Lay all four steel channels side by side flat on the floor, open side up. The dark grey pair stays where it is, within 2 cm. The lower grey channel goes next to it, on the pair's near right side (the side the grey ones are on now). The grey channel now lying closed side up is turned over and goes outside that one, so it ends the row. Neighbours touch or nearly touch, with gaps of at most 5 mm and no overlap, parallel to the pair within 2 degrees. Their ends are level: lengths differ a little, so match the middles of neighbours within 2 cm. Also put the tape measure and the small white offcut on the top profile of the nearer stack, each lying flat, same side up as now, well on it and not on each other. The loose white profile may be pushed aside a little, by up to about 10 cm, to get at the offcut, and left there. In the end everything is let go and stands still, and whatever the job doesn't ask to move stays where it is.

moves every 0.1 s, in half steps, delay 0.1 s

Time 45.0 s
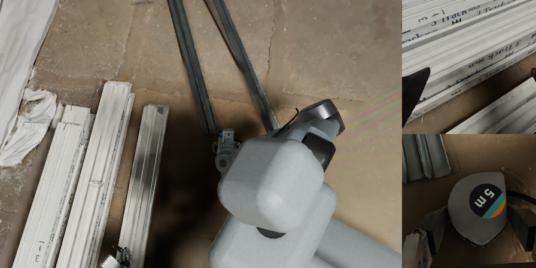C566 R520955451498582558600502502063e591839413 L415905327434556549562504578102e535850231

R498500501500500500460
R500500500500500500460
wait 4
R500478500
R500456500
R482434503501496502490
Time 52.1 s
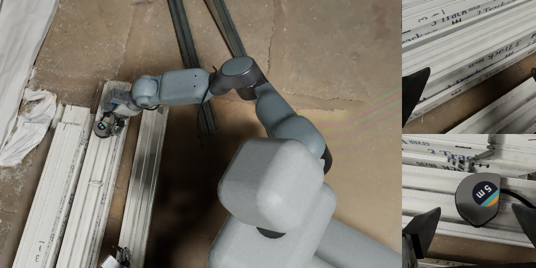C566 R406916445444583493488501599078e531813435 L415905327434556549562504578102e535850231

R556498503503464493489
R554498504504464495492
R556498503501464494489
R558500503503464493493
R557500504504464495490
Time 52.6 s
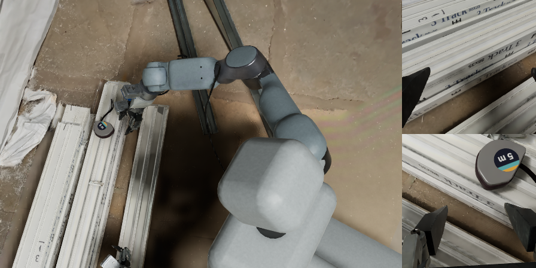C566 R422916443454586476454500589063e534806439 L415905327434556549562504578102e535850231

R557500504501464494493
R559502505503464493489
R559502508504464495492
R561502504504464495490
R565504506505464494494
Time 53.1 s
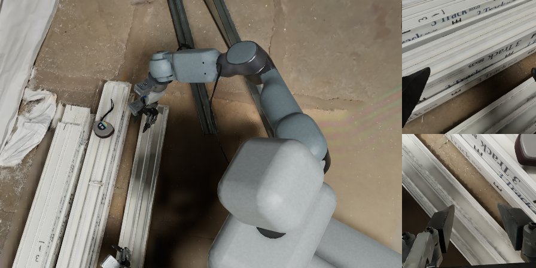C566 R438917442469588465426501568048e535802441 L415905327434556549562504578102e535850231

R567504505511468495500
R568506504517472496500
R549502493510480498500
R547504487509480499500
R558506496514474500500
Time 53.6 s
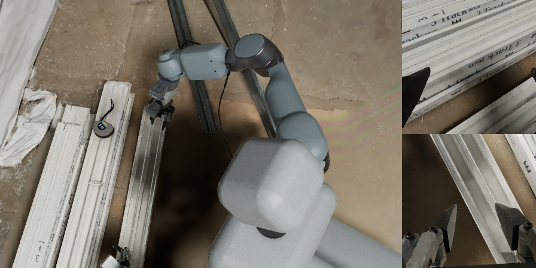C566 R456919443481593469412498547044e542797444 L415905327434556549562504578102e535850231

R554506497510480498500
R549504490510480498500e536492507
R559506493513474498500e545490508
R552508491509480499500
R554510490510480498500
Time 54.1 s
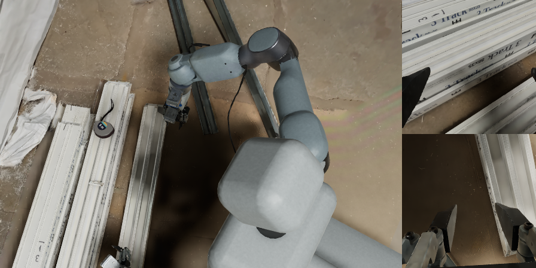C566 R471922444489597478404495527044e551793446 L415905327434556549562504578102e535850231

R563510493513476498500
R556506493510480498500
R555506491510480498500
R558508496514476500500
R555508496512480499500
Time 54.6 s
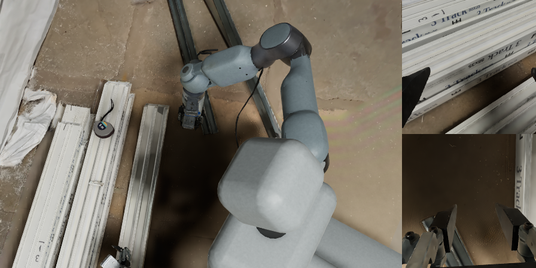C566 R487925444494599488400495507044e560789447 L415905327434556549562504578102e535850231

R555508491510478498500
R560508495515474497500
R553508492510482498500
R552508491510480498500e537498497
R559510498516474499500
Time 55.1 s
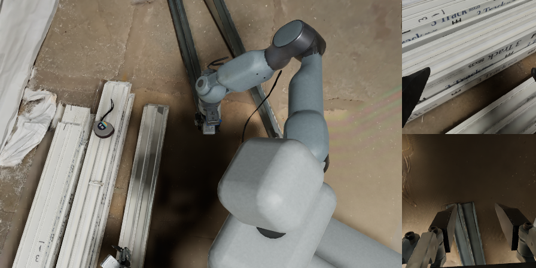C566 R503928445498600500401498486044e569786447 L415905327434556549562504578102e535850231

R552512491509482499500
R552512488509480496500
R561512497515474497500
R551510489510482498500
R552512491514494503500
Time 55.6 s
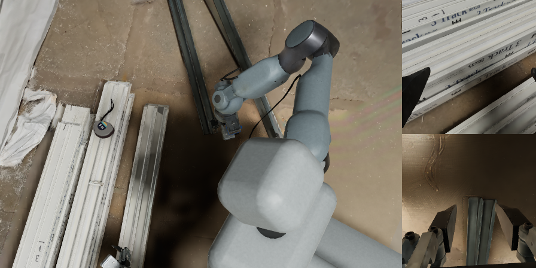C566 R518931446498599513406503466044e577785446 L415905327434556549562504578102e535850231

R558512496520498508500
R572516489519500506500
R568516489522498507500
R569518491524498510500
R567518488519500506500
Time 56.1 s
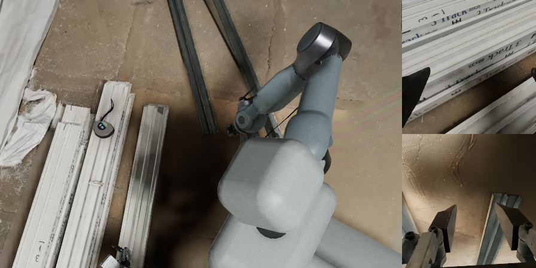C566 R532934447490594533407502464044e584785444 L415905327434556549562504578102e535850231

R568518489521500505500
R565518496526500509500e507534493
R562520488519500506500e510536490
R561520494519500506500
R560518499527498511500
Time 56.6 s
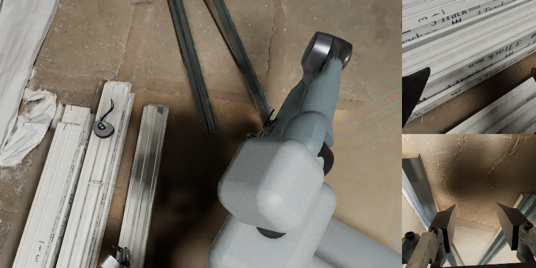C566 R547939446483585550407503464044e589792442 L415905327434556549562504578102e535850231

R572514509527502508500e648568405
R599520519536506509500e673580363
R618524526540508509500e680586331
R636520535541512506500e666572326
R640510544533514499500e634540356
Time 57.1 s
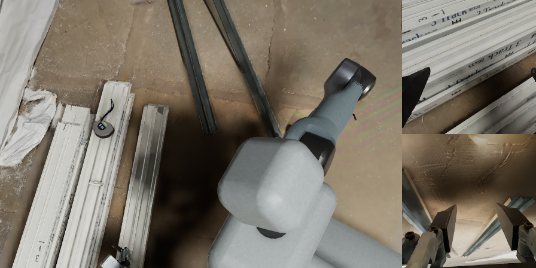C566 R547944442471574560409497459044e607807427 L415905327434556549562504578102e535850231

R635514540523518494500e591524388
R582522523509516496500
R524520510504508502500
R519518506503506501500e519524453
R517516503e523522445
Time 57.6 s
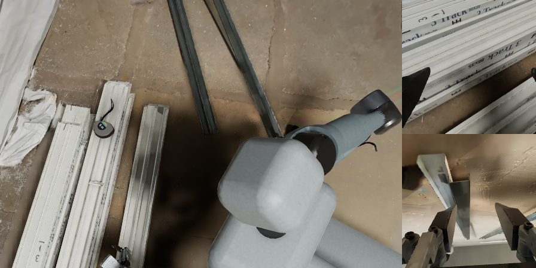C566 R566949447477566572405503468044e624815406 L415905327434556549562504578102e535850231

R521512502503506501500
R519510506
R512512504
R511510502503504501500e516520445
R509510503e518522434
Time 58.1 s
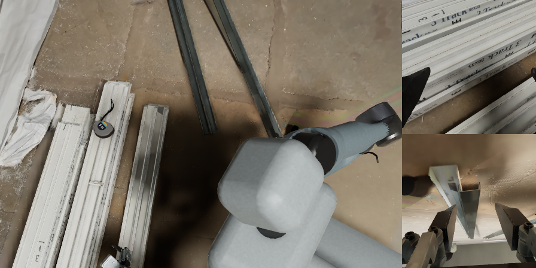C566 R569952448478565573405503469044e627819398 L415905327434556549562504578102e535850231

R516506501500506500500
R510500508
hold
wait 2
R502504503
R500508507
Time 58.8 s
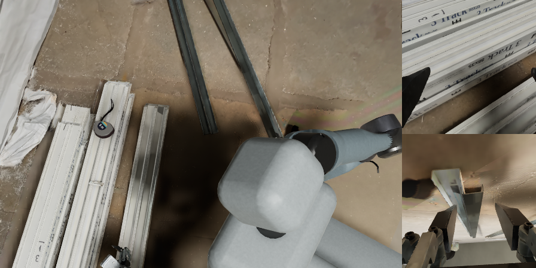C566 R571953448480564574404503471044e629821391 L415905327434556549562504578102e535850231

R498508508e504516463
R495508511e504520453
R504510512
R503506515
R498506511e499514474
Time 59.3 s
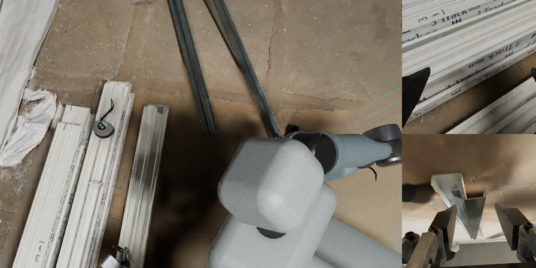C566 R570955450480565574404503471044e629824385 L415905327434556549562504578102e535850231

R498508511e498518465
R502508510
R502508513
R496508512
R497506509e496514476
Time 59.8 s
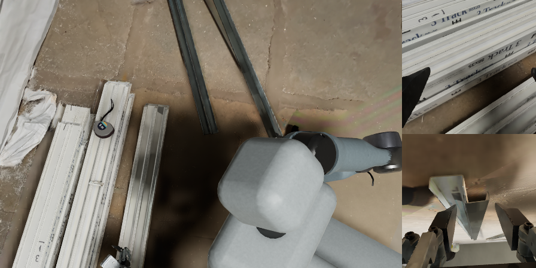C566 R570957452480565574404503471044e628827381 L415905327434556549562504578102e535850231

R497508509e495516472
R500508510
R499506513
R497506507
R498506504
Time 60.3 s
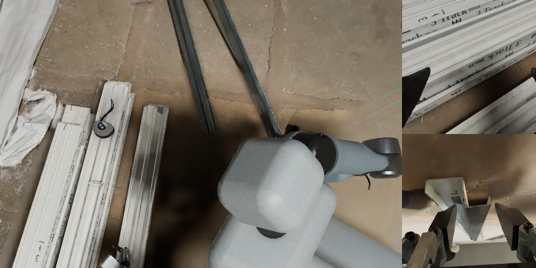C566 R570959454480565574404503472044e627830378 L415905327434556549562504578102e535850231

R498506501e497510478
R497504499e497512475
R501504502
R501504504
R498504501
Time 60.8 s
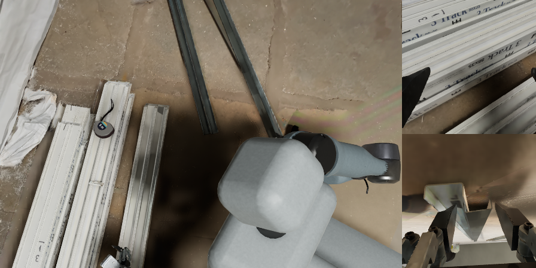C566 R570961454480564574404503472044e626832375 L415905327434556549562504578102e535850231

R500500500
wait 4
R500498500
R500498500500500500460
R500500500500500500460
R498500501500500500468
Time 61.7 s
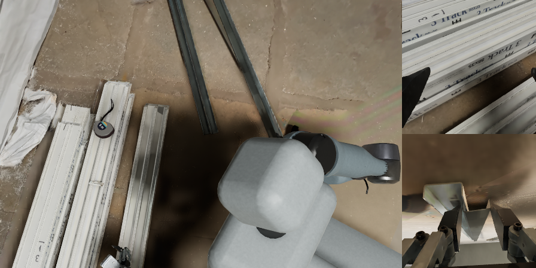C566 R569961454480564574404503472031e626831375 L415905327434556549562504578102e535850231

R501500502500500500469
R501500502500500500469
R501500502500500500469
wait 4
R499480506498500501490
R497460509497498502490
R494438519495500511490
R486426529493500517490
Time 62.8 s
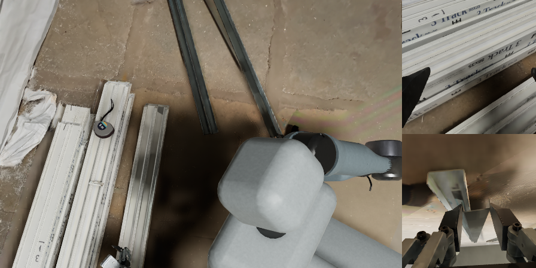C566 R570956454479567572404500471031e629827376 L415905327434556549562504578102e535850231

R485422537495502528490
R484424540497502534490
R487434538496504537490
R487440541499506537490
R490446538499506537490
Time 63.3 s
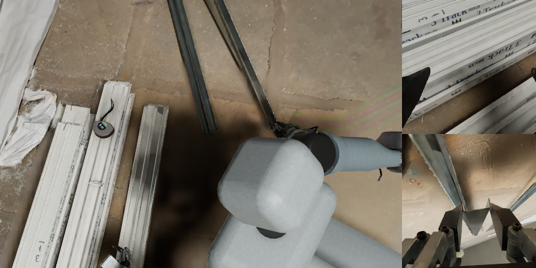C566 R566940461463563568407472475031e636817377 L415905327434556549562504578102e535850231

R494452533499508537490
R498456533498510536490
R497460531498512536490
R500474524502508520490
R499488513503502505490
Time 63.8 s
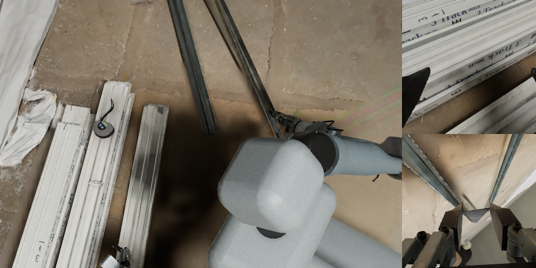C566 R563931468450552569419444484031e636818372 L415905327434556549562504578102e535850231

R497492507
R496492508
R496492508
R497492507
R496492505
R495494503
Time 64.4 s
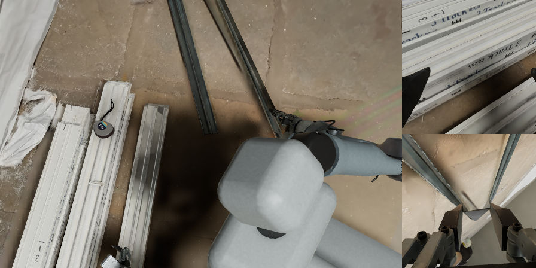C566 R564930469450551570419443484031e636818371 L415905327434556549562504578102e535850231

R497496502
hold
hold
R497486509499506516490
R497474517497512531490
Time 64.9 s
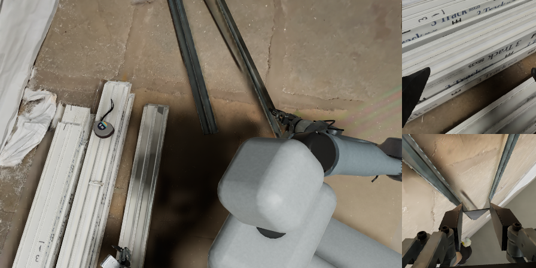C566 R563929469449550570421441484031e636819371 L415905327434556549562504578102e535850231

R502474520498514536490
R505478518497516534490
R506480520497518534490
R508480519497520534490
R509482516496522532490
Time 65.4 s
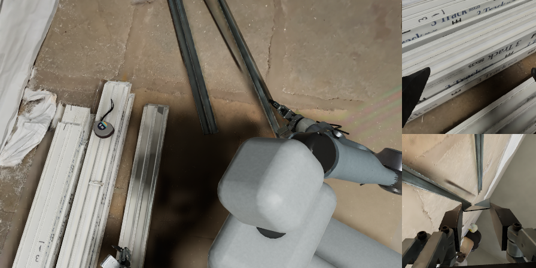C566 R561921474445534577442418495031e632826365 L415905327434556549562504578102e535850231

R506484515496522532490
R507486514494522531490
R509488513494522531490
R508488511494522531490
R507490510493522532490e484518484
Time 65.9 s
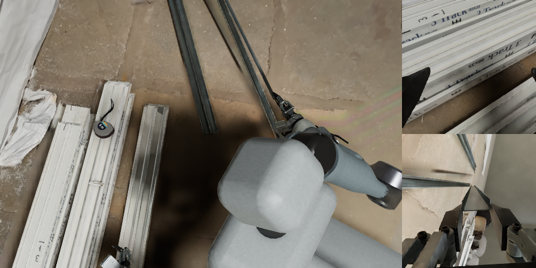C566 R562916479454523586469405508030e626833357 L415905327434556549562504578102e535850231

R507494507492522530490e486514487
R503500501491522528490
R503504498489522530490
R506506498489522530490
R509506499488522528490e492506491
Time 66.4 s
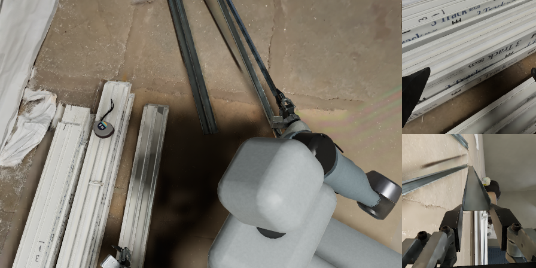C566 R564913482468518593499402518030e621838352 L415905327434556549562504578102e535850231

R506506498486522529490e499500498
R502504496485520527490
R504506495485520527490
R504506495483520529490
R507506495483520529490e509492503
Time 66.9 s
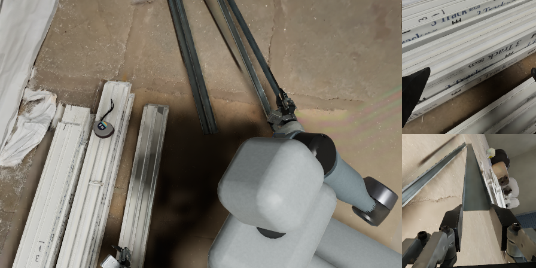C566 R566913483482523596529408527030e618840348 L415905327434556549562504578102e535850231

R507504495482520527490e518486512
R504504495481516525490
R501504494481516528490
R507502495481518528490e512488504
R508504494481516528490e522482511
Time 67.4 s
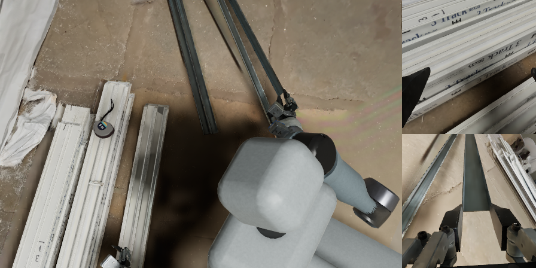C566 R569913483493537593557425534030e619839347 L415905327434556549562504578102e535850231

R507502495482512527490
R509508492481512528490
R510510490479512529490e521480505
R515516487480510531490e527474511
R515516487483508529490
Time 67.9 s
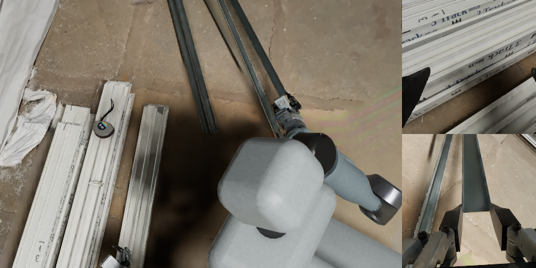C566 R572915482493552585579451536030e622836348 L415905327434556549562504578102e535850231

R518526480481508528490
R520528479480508531490e521476502
R527538472480508531490e528470505
R532546466481506528490
R534554454485504520490
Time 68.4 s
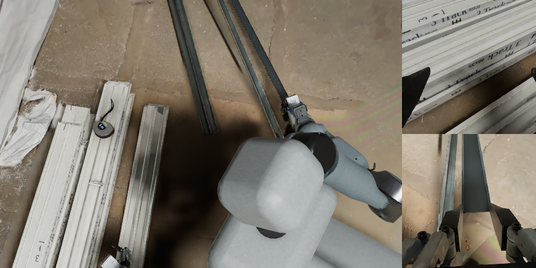C566 R576922478482562576592483536030e627831348 L415905327434556549562504578102e535850231

R535554449492502513490
R529552451492502510490e518478502
R527552447493500507490e520476508
R528550446497498502490
R523550445495500503490
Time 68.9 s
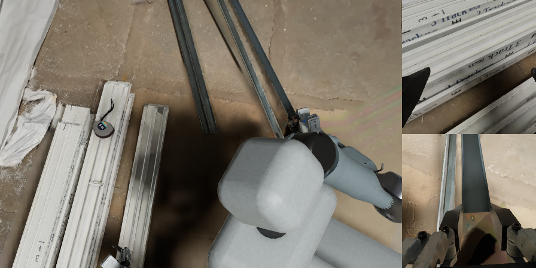C566 R582932469476564573593496535030e629828347 L415905327434556549562504578102e535850231

R522550444496500505490e507490500
R524550444e509488506
R526550446497500502490
R521548446
R521546449499500503490
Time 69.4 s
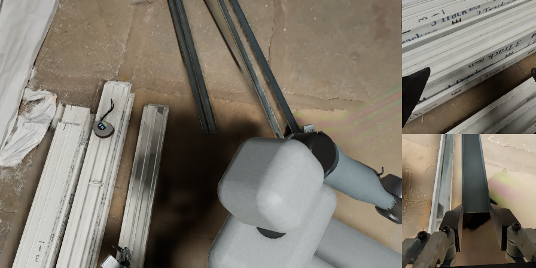C566 R587943457473564572594499535030e629827346 L415905327434556549562504578102e535850231

R519542453e502500510
R515534463e508496521
R512528472500498500490
R511526473
R507522475
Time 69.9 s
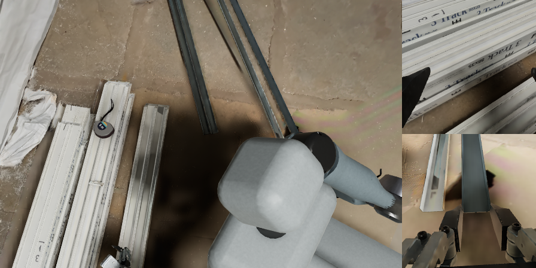C566 R590951450473563573594500535030e629828347 L415905327434556549562504578102e535850231

R504516478500500500490e504498517
R505516479e508496521
R507514483500498500490
R507514483
R505514482
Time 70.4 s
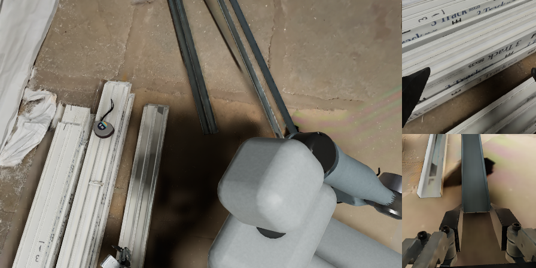C566 R592954447473562573594500535030e629829350 L415905327434556549562504578102e535850231

R501510484501500502514
R501506487501500502514
R500504490500498500512e505496507
R499504491e506494508
R502504492
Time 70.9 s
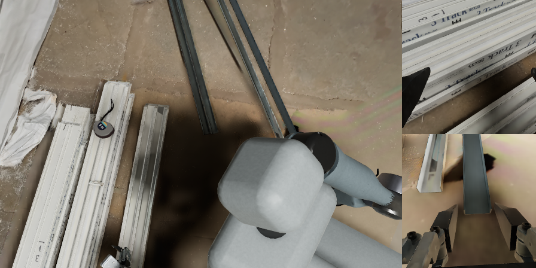C566 R591955446472561574594500535042e628830350 L415905327434556549562504578102e535850231

R503504491
R502502492
R501502494
hold
hold
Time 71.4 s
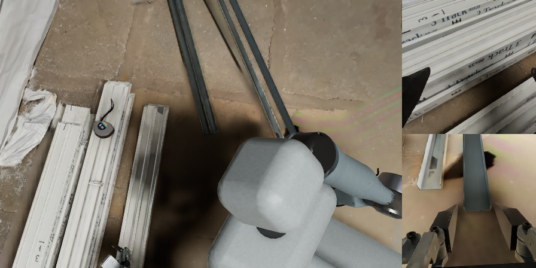C566 R592956445472562574593500535043e629829350 L415905327434556549562504578102e535850231

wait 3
R494478512
R489458522
R477466548504500502496
R467486562
R474496550
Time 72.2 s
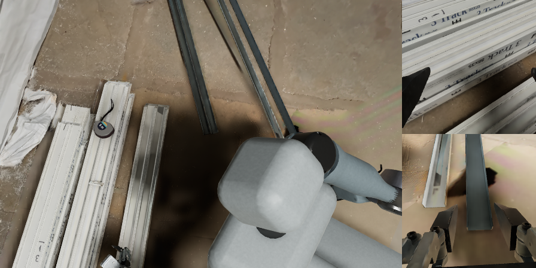C566 R589951450471561574593500536041e630827352 L415905327434556549562504578102e535850231

R478496552503502501495
R475498559503502501500
R473496555e489516537
R474496554504502499495e489516537
R471500557
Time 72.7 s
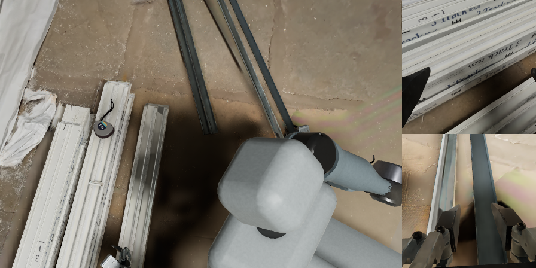C566 R582950464472560575594500535035e627832360 L415905327434556549562504578102e535850231

R470500552504500502500
R473498555504500502495
R473502560
R471496559503500501500
R471496559504500502495
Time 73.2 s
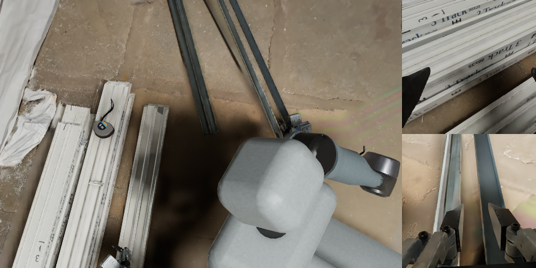C566 R575950478471558576594500535029e623836368 L415905327434556549562504578102e535850231

R472500561503502501495
R470498562
R469498561504500502495
R470500562504500502495
R471500559
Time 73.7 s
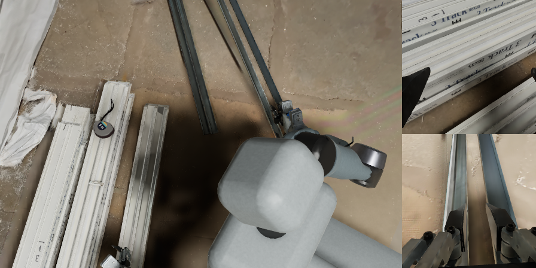C566 R568949492471555578594500535022e616841377 L415905327434556549562504578102e535850231

R482498537
R486500529502500499495
R486502529502500499495
R481498533
R487500526
